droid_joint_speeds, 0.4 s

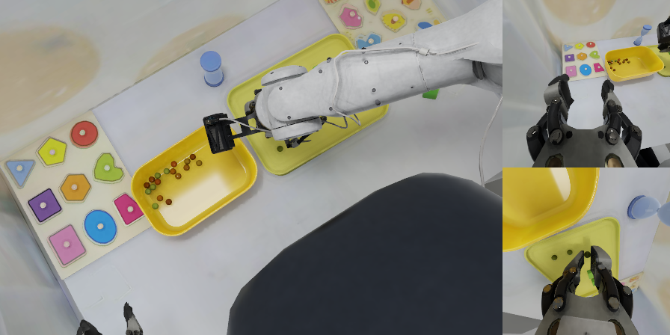R joints 0 -52 -25 -99 -30 2 55, 425 -149 53, 28 5 -96, 92 -29 25, 11. L joints 113 -4 -37 -139 19 48 50, 245 260 185, 92 -17 -34, -18 -98 0, 54. Camera 191 24 1025, 16 -10 -98, -55 -84 0

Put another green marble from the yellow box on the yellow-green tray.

[-0.16, -0.04, 0.02, 0.15, -0.10, -0.01, -0.10, 0.94, 0.00, 0.00, 0.00, 0.00, 0.00, 0.00, 0.00, 0.55]
